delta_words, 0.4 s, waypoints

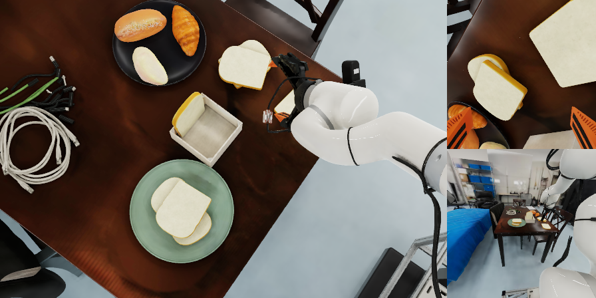R 126 1340 493, -32 85 42, 14 48 -87, 120. Camera 1429, 0 97 25, 100 0 0

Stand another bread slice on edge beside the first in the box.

R right 42 down 17 near 22 tipnear 15 cw 21 tipleft 1 open 1
